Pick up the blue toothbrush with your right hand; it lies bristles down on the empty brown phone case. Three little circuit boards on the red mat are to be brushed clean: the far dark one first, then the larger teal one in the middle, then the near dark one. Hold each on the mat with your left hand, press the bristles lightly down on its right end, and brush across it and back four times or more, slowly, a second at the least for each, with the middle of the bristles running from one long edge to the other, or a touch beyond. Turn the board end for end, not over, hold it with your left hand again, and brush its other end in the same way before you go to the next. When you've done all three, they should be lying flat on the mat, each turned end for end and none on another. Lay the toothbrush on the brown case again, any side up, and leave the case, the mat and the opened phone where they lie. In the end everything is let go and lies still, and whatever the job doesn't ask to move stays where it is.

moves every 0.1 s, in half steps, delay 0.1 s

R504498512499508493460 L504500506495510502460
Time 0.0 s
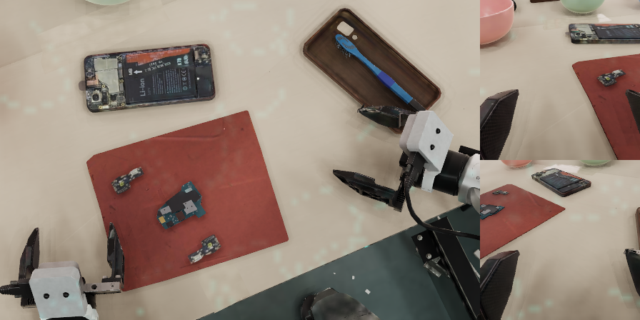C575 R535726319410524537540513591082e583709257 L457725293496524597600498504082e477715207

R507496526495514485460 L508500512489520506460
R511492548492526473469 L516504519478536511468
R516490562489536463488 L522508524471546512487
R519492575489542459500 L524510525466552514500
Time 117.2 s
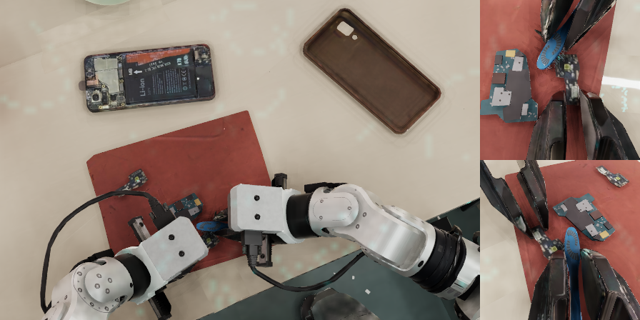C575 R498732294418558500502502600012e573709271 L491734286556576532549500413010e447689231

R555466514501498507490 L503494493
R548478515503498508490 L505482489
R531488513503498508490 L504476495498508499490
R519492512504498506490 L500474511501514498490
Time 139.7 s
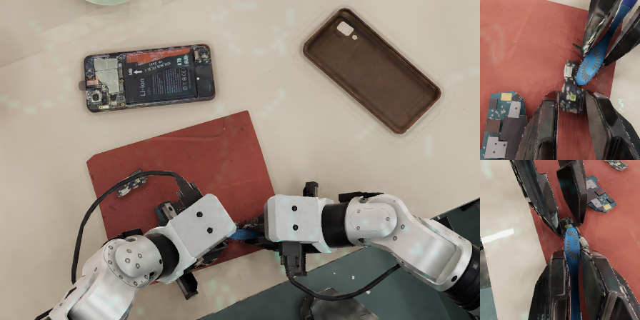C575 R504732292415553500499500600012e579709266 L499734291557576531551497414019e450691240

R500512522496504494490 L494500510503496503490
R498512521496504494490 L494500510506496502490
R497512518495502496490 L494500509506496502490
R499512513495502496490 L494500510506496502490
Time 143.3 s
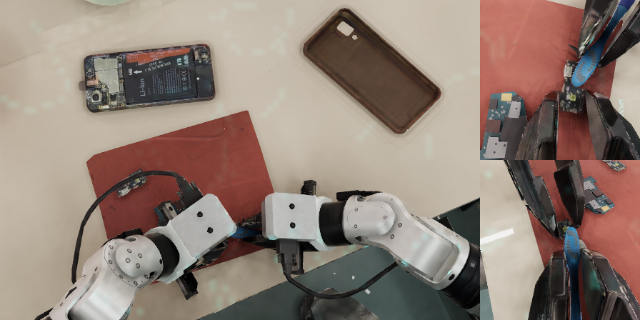C575 R504732292415553500501500600012e579709266 L499734291557576531551497414019e450691240

R513514499 L494500509503496503490
R512514503 L492500510503496503490
R507514509498502495490 L492500510503496503490
R503512514498502495490 L492500510503496503490
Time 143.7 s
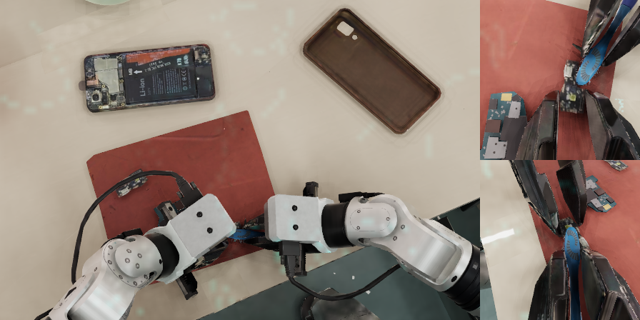C575 R504732292415553499500500600012e579709266 L499734291557576531551497414019e450691240

R499512519498502495490 L492500510503496503490
R500512517496502494490 L492500510503496503490
R498512514496502494490 L492500510503496503490
R498512514495504496490 L494500510503496503490
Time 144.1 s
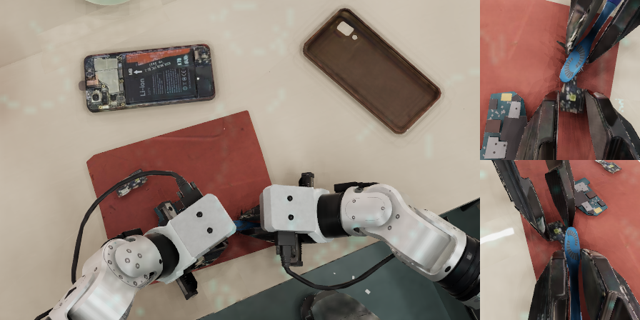C575 R503732295416553500500500600012e578709268 L499734291557576531551497414019e450691240

R500512511495504496490 L492500510503496503490
R502510505 L492500510503496503490
R503508503 L494500510503496503490
R504508502 L492500510503496503490
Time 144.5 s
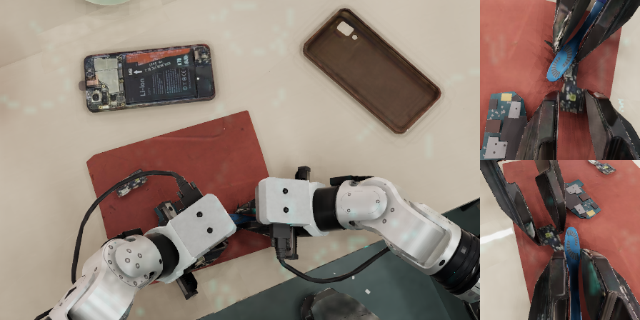C575 R502732296416554500501500600012e577709269 L499734291557576531551497414019e450691240

R504508500 L492500510503496503490
R504508500 L494500509503496503490
R504508500 L494500510503496503490
R504508500 L492500510503496503490
R504508500 L492500510503496503490
R504508500 L494500510504496502490
R504506500 L492500510503496503490
R509492499 L496500505503496503490
R515480500 L500500500503496503490
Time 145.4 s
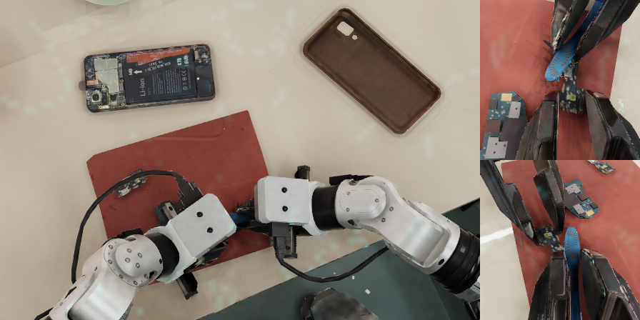C575 R503732296417555501502502600012e577708269 L499734291557576531551497414019e450691240

R517466500 L499500502504496502490
R513456501 L497500503
R522448526502508505490 L497496503502496501517
R536444556505518504490 L497492503502496501517
